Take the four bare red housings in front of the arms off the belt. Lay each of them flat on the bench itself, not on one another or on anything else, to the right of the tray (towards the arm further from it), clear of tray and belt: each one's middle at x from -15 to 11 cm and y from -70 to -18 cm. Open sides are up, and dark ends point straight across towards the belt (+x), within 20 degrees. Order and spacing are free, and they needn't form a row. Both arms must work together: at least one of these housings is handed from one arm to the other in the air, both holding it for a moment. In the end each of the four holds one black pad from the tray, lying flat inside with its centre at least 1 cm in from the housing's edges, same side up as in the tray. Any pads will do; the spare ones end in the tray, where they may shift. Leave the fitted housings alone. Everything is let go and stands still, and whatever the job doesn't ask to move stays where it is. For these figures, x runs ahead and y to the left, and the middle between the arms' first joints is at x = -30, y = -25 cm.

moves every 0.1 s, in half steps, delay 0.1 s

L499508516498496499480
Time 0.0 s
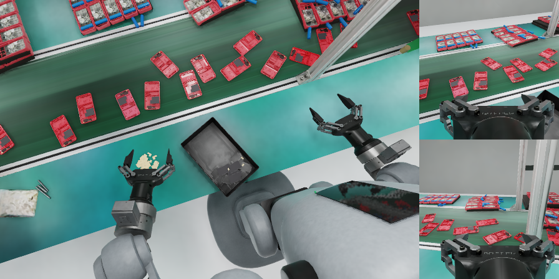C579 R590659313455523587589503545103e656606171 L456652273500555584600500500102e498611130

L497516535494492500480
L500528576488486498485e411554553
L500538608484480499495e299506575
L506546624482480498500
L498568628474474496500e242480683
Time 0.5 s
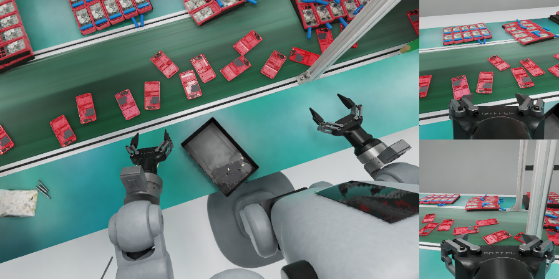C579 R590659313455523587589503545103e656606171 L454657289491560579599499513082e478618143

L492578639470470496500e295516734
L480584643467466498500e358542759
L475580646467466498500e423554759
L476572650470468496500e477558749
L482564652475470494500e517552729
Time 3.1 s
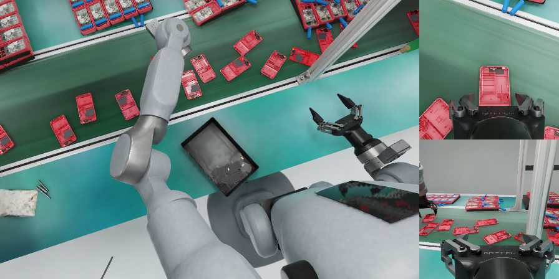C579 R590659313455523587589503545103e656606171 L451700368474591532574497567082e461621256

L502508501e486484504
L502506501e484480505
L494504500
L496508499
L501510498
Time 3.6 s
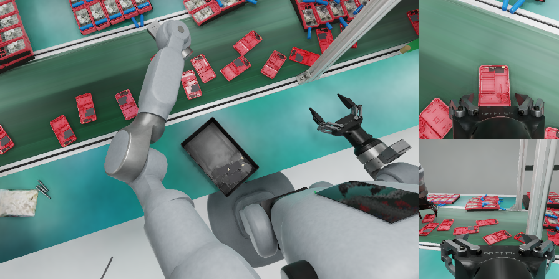C579 R590659313455523587589503545103e656606171 L451702368474591533574497567082e459618257

L501510496e489490501
L503512497e487486500
L500500500
L500500500
hold
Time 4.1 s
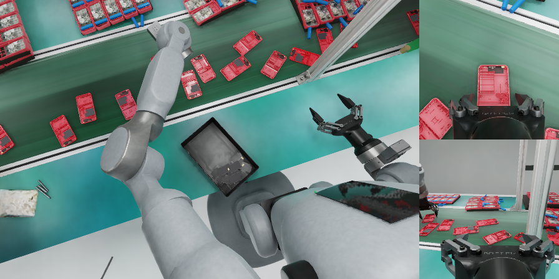C579 R590659313455523587589503545103e656606171 L451702368474591533574497567082e458617258

hold
L503498499500500500468
L503496499500500500468
L501498498500500500476
L497502497500500500490
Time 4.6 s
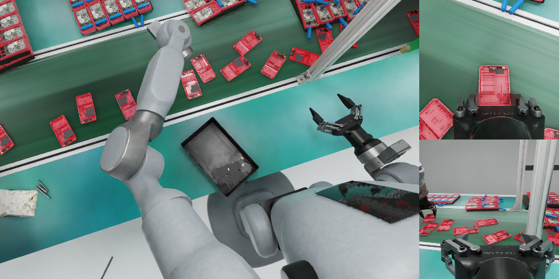C579 R590659313455523587589503545103e656606171 L452702369474591533574497567061e458616258

L499502497500500500490
L501502498500500500490
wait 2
L503484497
L504464495
L540450473500506500490
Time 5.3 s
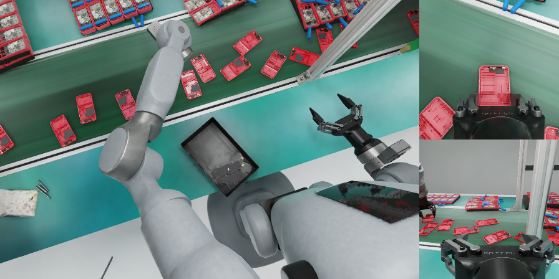C579 R590659313455523587589503545103e656606171 L451700367474591532574497568061e457616256

L574448453502512501490
L610468433503520499490e466508451
L622484424503520499490e471508453
L624492418503520499490
L628494418501522498490
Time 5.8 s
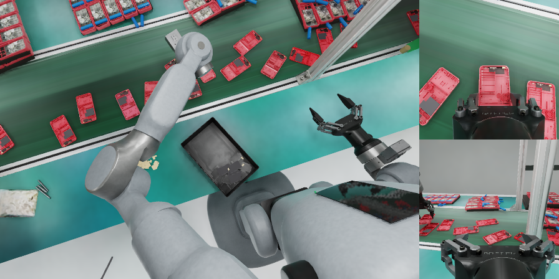C579 R590659313455523587589503545103e656606171 L471693352477591535580497560061e450618247

L622492416501520498490
L622492418503520499490
L620494417502520501490
L620496415500520500490
L622496416501520498490e515514501
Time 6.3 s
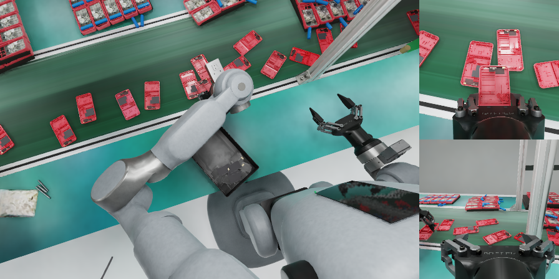C579 R590659313455523587589503545103e656606171 L500693330483591538589498546061e451623241

L620496415501518498490e514504515
L616498416501518498490
L617500420503520499490
L579522444502514501490e514466561
L547540467500510500490e517490533
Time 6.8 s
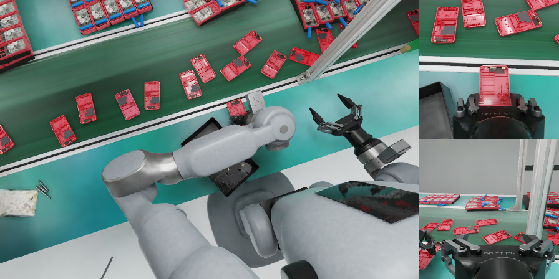C579 R590659313455523587589503545103e656606171 L528695309490591540594496533061e454622247

L511538491
L502526501
L499512504501500503514
L501504503502500501513e501480523
L499500502500500500510e497478522
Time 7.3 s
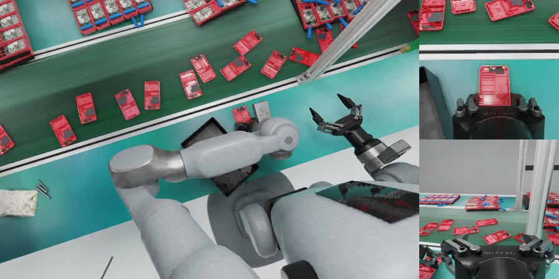C579 R590659313455523587589503545103e656606171 L532702306491591540595497530066e456622251

L498496508
L501498504
L500498506
L499498504
hold
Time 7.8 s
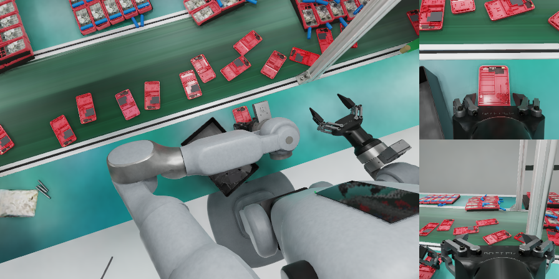C579 R590659313455523587589503545103e656606171 L532702307491591540595497529072e456619253

hold
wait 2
L497484501
L497468503
L475456538498496499509
L454454569497494497509e474444523
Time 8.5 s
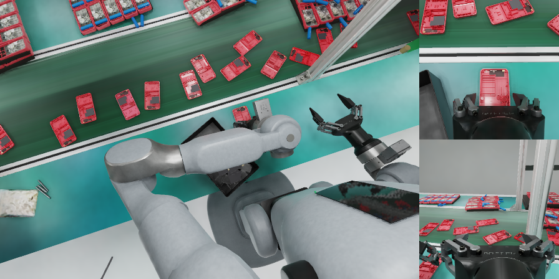C579 R590659313455523587589503545103e656606171 L531698308490592539595497530073e455617254

L428468603497490497507e472438522
L419486612496490499500
L414500615494488500500
L414500615492486499500
L413500617494486498500
